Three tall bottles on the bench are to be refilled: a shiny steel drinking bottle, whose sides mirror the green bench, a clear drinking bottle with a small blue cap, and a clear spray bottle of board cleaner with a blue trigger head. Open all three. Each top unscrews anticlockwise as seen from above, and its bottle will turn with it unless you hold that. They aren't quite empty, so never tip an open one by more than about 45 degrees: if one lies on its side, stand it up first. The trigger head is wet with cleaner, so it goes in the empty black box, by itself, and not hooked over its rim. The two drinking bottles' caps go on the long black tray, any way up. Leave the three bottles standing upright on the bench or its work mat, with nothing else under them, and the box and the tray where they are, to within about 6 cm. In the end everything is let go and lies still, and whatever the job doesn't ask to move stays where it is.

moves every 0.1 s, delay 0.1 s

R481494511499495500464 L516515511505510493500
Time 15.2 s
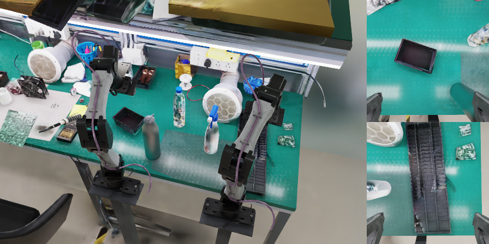C550 R575741460511589544596502473089 L436742497514589543597497475090

R462489522497490501464 L532530523510521486500
R442483532496485501481 L550544531517533478500
R435481533495485500500 L561541539524540473500
R432485530494487499500 L567534540532543469500
R430489529493488499500 L569528541536544467500
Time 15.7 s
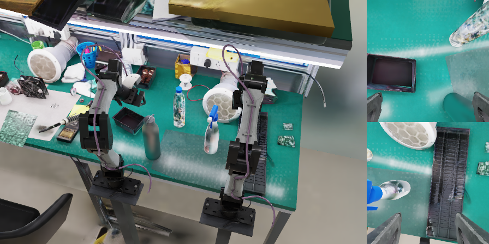C550 R552735474500590544600501497054 L451765504546580540582480447090

R430495528493489498500 L565527534538543467500
R430500528494490497500 L561523527539542467500
R431509528494490496500 L553512519538538470500
R432514530495491496500 L548503513537535472500
R437522529496492497500 L539495508534529476500
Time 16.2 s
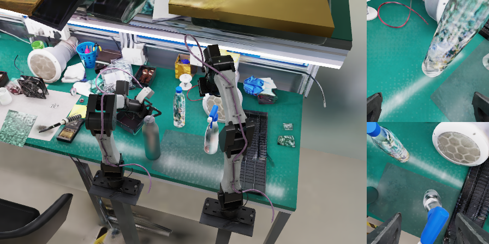C550 R519735489493592539598500519054 L470786513583546531544477413090

R441526527496493497500 L532494502530526478500
R453525520497494498500 L525493498524521483500
R460520518499495498500 L520494496520518486500
R479512508 L514491495514513490500
R490503504 L509491494510510493500
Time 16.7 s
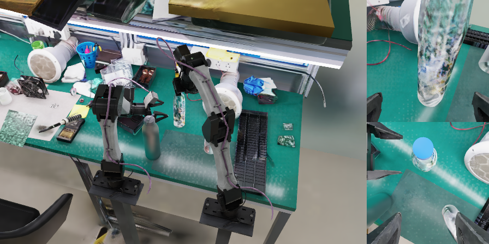C550 R499746498491594534595499530054 L478788515595524521523494403090

L506492493506507495500
R501498500 L504494493503506496500
L504497493501505497500
L504498492500505497500
L503500494500504498500
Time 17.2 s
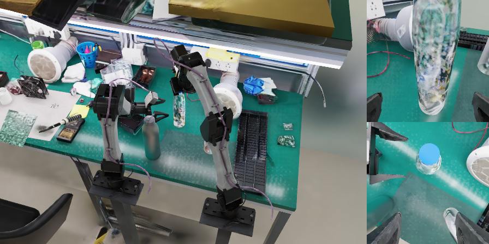C550 R499745499491593535596498529054 L479786515596520519519498402090

R500502499 L502501495
R499503499 L501501497
R499502499
hold
hold
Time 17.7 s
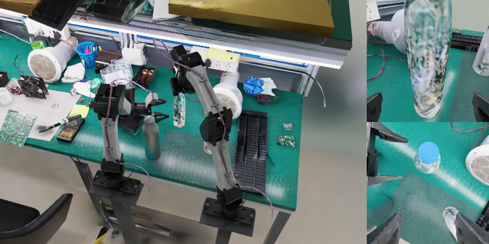C550 R499745498492594534596497529054 L480786513597518516516498401090

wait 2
L513505504500502500500
L526509507500505501500
L535510509500507501500
L536505514501507501500
L529500515502504501500
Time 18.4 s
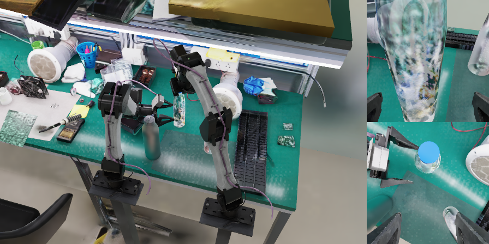C550 R499745498492594534596497529054 L490790512598519505506497400090

L524499514501502501500
L514499512
L506499511
L501498512500496501500
L500498512501496501500
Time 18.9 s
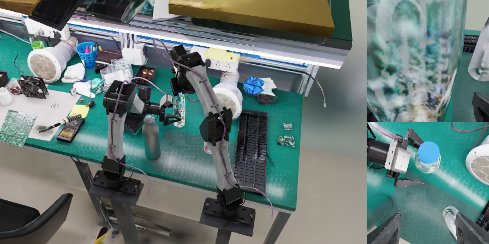C550 R499745498492594534596497529054 L496791513598519501501498400090

L500498512501496501500
L499498511501496501500
L500498510501497500500
L499498507
L499499504
